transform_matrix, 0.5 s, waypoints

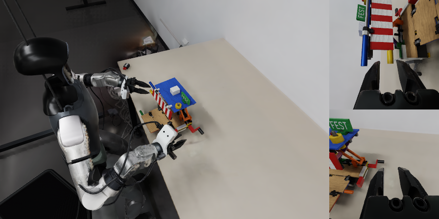R 330 -217 162, 93 21 -29, 22 -97 1, 22. L 311 88 142, 82 -53 -22, -27 -2 -96, 27. Camera 117 -545 792, 26 58 -77, 92 -40 0
right matrix: 0.285 0.224 0.932 0.330 0.074 -0.975 0.211 -0.217 0.956 0.009 -0.294 0.162; gripper: 0.022
left matrix: -0.506 -0.268 0.820 0.311 -0.848 -0.020 -0.530 0.088 0.158 -0.963 -0.218 0.142; gripper: 0.027

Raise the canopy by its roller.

right matrix: 0.281 0.231 0.932 0.331 0.082 -0.973 0.216 -0.217 0.956 0.016 -0.293 0.161; gripper: 0.023
left matrix: -0.503 -0.277 0.819 0.323 -0.850 -0.015 -0.527 0.080 0.158 -0.961 -0.227 0.137
